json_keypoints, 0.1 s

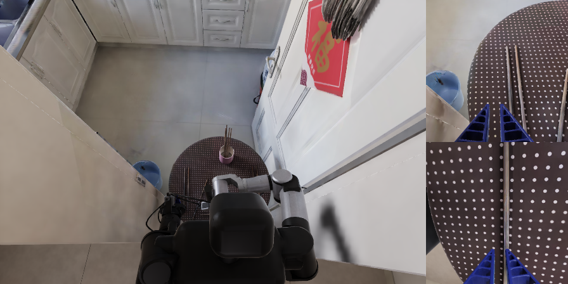R 167 -11 51, -24 0 -97, 97 0 -24, 14. L 244 235 131, 82 0 -58, 0 -100 0, 13. Camera 37 37 1314, 39 0 -92, -2 -100 -1
{"right": {"points": [196.0, -11.1, 167.4, 150.5, -11.3, 55.1, 183.1, -11.3, 47.0]}, "left": {"points": [145.8, 234.9, 200.0, 243.9, 218.7, 130.8, 243.9, 251.9, 130.9]}}

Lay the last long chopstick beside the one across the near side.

{"right": {"points": [197.3, -7.0, 166.6, 153.2, -4.4, 53.9, 184.6, -6.6, 46.2]}, "left": {"points": [145.9, 235.0, 200.2, 244.0, 219.1, 131.1, 243.9, 251.9, 131.2]}}
